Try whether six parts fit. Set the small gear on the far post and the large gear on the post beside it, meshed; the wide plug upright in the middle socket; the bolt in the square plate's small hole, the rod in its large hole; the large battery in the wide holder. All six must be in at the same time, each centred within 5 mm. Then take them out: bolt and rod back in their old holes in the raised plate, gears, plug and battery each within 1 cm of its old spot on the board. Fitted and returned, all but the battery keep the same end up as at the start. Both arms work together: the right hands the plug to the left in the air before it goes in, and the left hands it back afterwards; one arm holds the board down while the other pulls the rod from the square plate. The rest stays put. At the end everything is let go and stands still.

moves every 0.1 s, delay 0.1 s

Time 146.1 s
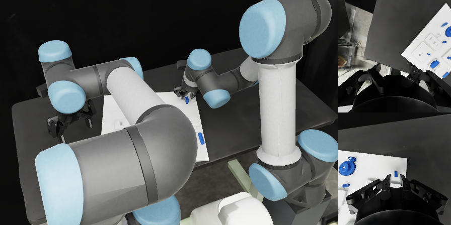C543 R518730520492590542598500520033 L429694434500600500572500569085

R484481500496503500507
R487488501497503501500
R494493501
R499498501
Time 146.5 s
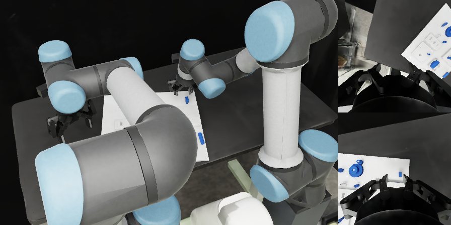C543 R513725520493592538599501517046 L429694434500600500572500569085

R500498501
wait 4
R495501502
R480504505495503501500
R460508508490506501500
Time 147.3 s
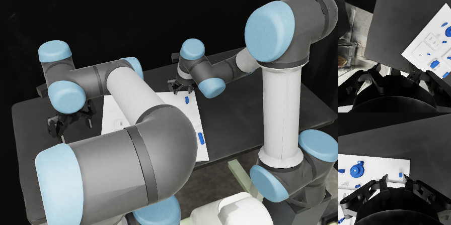C543 R512725521493592538599501516046 L429694434500600500572500569085

R441511509484509502500
R430514506482511501500
R426514500481513500500
R429514493482514498500
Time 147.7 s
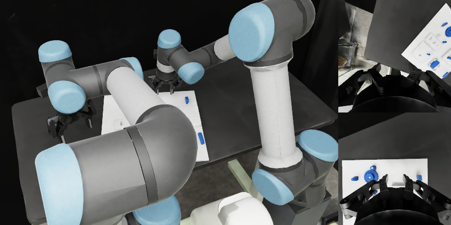C543 R492728524494598521600505504046 L429694434500600500572500569085

R437512488484513497500
R450510487487510496500
R468506490491506497500
R486504494496503498500
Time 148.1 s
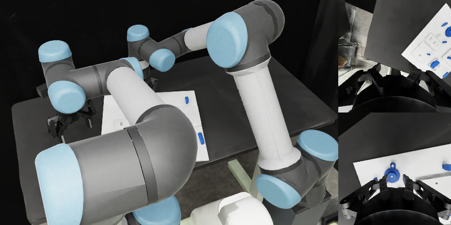C543 R471731521499600503599501488046 L429694434500600500572500569085

R496503497
R500503498
R499503499
R500503499
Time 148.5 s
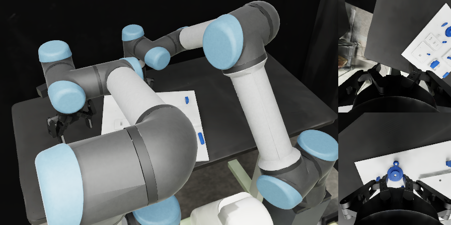C543 R468732520500600501599500486046 L429694434500600500572500569085

R499502499
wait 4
R500503500
R500504500
R500505500
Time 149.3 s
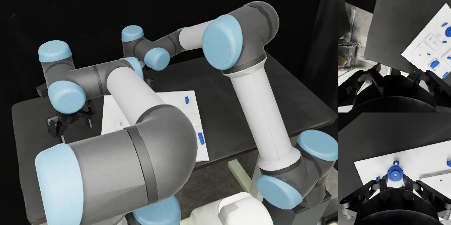C543 R468732520500600500599500486046 L429694434500600500572500569085

R500505500
R500505499
R500505499
R501504499
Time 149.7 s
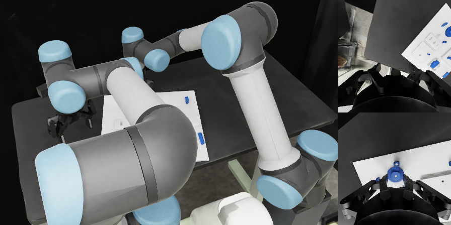C543 R468734520500600500599500486046 L429694434500600500572500569085

R501504500
R501504500
R500504500
R500503500
